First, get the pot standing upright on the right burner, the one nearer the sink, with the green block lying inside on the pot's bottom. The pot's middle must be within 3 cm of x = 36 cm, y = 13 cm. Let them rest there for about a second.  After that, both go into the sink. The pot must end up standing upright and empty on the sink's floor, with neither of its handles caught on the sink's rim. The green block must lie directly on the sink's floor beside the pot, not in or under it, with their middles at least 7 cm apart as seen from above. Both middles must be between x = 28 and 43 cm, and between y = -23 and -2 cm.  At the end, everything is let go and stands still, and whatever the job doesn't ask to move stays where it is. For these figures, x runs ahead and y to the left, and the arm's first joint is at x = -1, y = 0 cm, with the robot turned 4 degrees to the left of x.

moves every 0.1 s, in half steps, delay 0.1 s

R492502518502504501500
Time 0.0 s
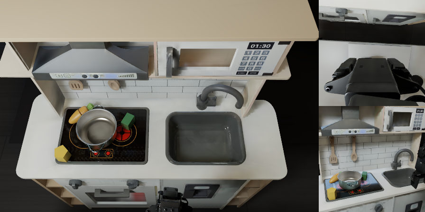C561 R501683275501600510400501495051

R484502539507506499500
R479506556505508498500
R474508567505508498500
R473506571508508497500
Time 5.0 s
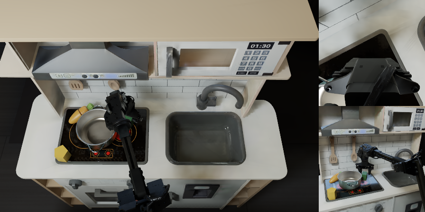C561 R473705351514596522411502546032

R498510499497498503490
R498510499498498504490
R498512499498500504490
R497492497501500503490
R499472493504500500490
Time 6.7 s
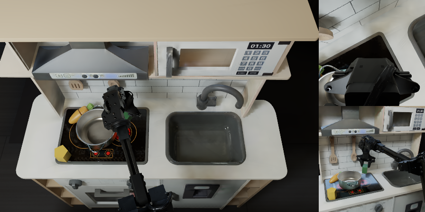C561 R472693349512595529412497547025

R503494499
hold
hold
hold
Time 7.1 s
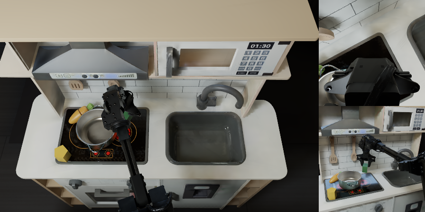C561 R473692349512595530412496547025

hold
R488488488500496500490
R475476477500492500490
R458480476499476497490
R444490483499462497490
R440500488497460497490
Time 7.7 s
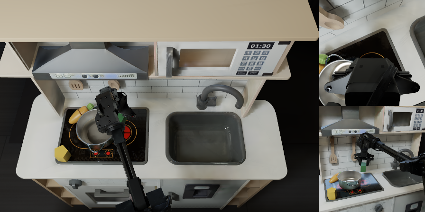C561 R468688346510595531407498538025

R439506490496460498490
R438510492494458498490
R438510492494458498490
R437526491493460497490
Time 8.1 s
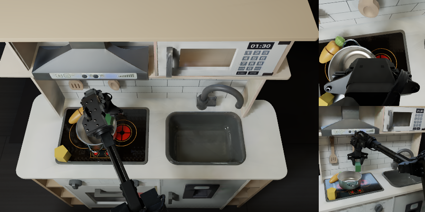C561 R458686344504594534401501510025

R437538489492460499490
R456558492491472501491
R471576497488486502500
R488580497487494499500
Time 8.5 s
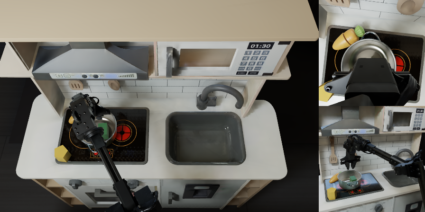C561 R449691342498595532401502489015

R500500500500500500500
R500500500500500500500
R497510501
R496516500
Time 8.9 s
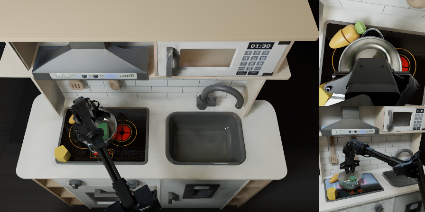C561 R448695343498596529401502488015

R497512501
R498512499
R503518497493502501508
R509526495489504500508
R511526494489504500514
R509524493488504502510
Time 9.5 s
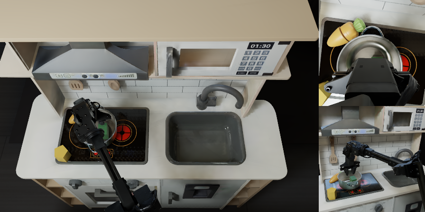C561 R449697342499596527401503488024

R509520495488504502505
R510518496490504502509
R510518496490506502508
R511518494490506502505
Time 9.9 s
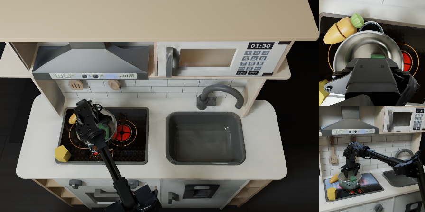C561 R449700341499597523401501489037

R508516497491504501500
R505510498494502500500
R503508499
R503506499
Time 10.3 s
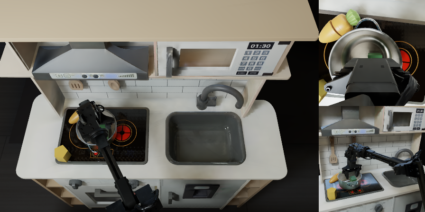C561 R451701340499598521400501490039

R503508499
R503506499
R501506498
R501504498
hold
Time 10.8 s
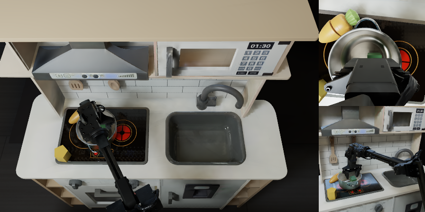C561 R451701340499598520400501491039

hold
R504508502
R510510502502502501500
R508518501
R504520502
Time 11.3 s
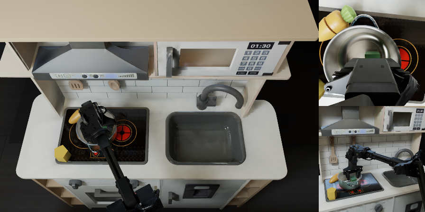C561 R452704340500598517400501491039

R499510502504500502475
R499500502504500502475
R499496502502500501486
R498496504502500501490
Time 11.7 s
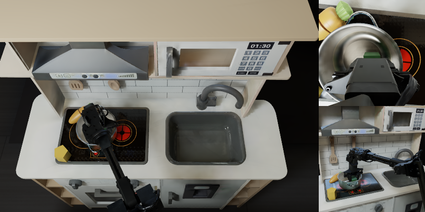C561 R452706340500598517400501491025

R498496504504500502490
R499496502504500502490
R495482502
R491474501
R489468500
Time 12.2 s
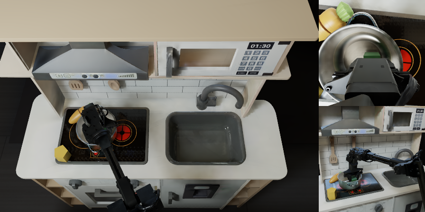C561 R452706340500598518400501491025

R489464500
R491476501
R496490500
hold
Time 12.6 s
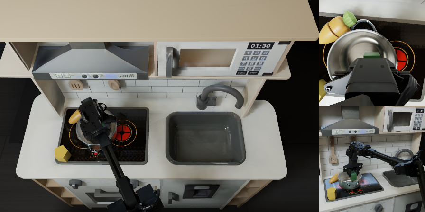C561 R452699341499598520400500492025

hold
R487508499500496500490
R477516497500492500490
R474524496500488500490
R468530493498486499490
R476532494498492499490
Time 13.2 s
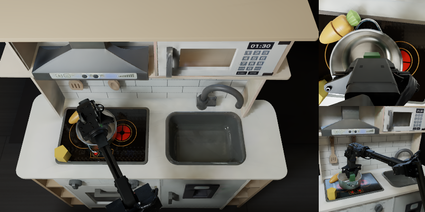C561 R450701341498598520400500490025

R487536495
R493522497498496499516
R494508498500496500516
R494504498502498501512
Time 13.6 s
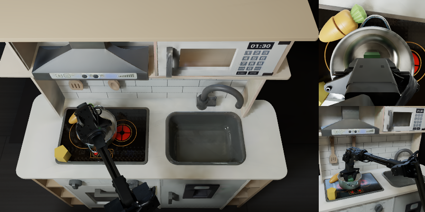C561 R448706340498598519401501488033

R494504498
R496502498
R496500498
R496502498
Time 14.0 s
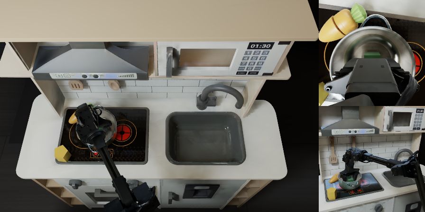C561 R448706340498598519401501488040

R498486499
R498472499
R500448500
R499430502
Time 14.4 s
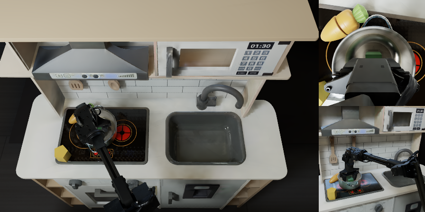C561 R447704340498598519401501487040

R499440502
R499458502
R500484500
hold
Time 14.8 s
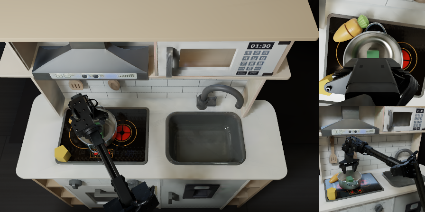C561 R447693340498598520401500488040

hold
hold
R482502497
R466500494
R450500490498498499492
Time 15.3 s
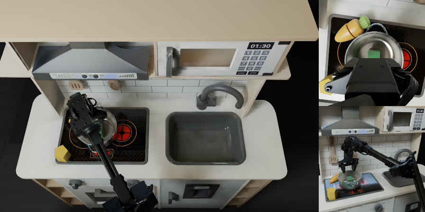C561 R446692340498598520401500487040

R442502489498500499492
R451524493500500500493
R466544494
R486544498
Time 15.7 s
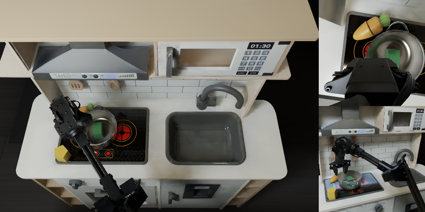C561 R436694338496598519401499485031

R498542499
R502536501
R502532501
R502518501500502500469
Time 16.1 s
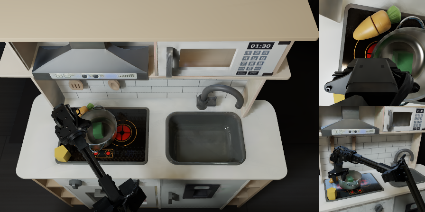C561 R434704338498599517401500485031

R504502502500502500469
R504494502503502499483
R504496502503502499493
R502496501502502501493
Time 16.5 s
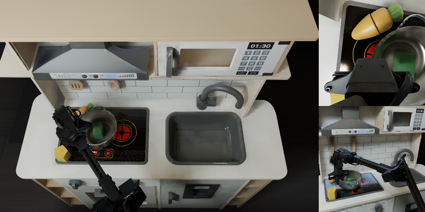C561 R434706338498599517401501484007

R502498501502502501493
R502480501
R502464501
R499458502
R499456502
R499476502
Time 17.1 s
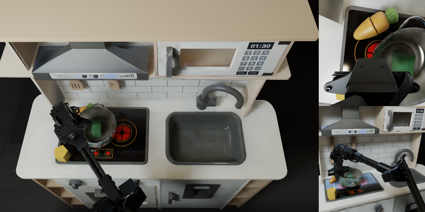C561 R434699338497598518401500486007

R499492502
hold
hold
hold
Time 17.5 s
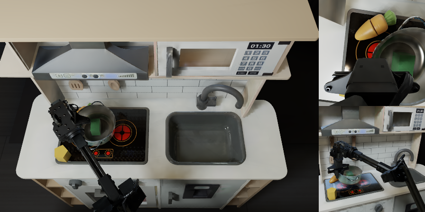C561 R434697338497598518401500486007

hold
hold
hold
hold
